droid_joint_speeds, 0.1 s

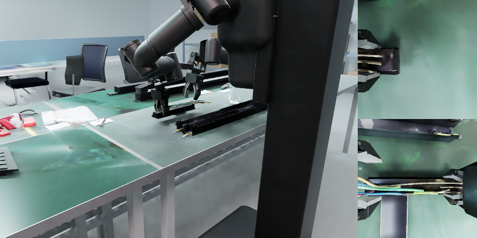R joints -33 -33 60 -117 32 67 79, 365 -77 97, 1 26 -97, 100 -2 0, 61. L joints -49 31 -80 -105 161 -69 69, 386 100 45, 0 -9 -100, 100 -2 0, 42. Camera -633 963 457, 69 -66 -32, -69 -72 0

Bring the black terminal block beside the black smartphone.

[0.02, 0.01, -0.01, 0.03, -0.01, -0.03, -0.04, 0.42, 0.05, 0.00, -0.01, -0.02, -0.02, -0.03, -0.04, 1.00]
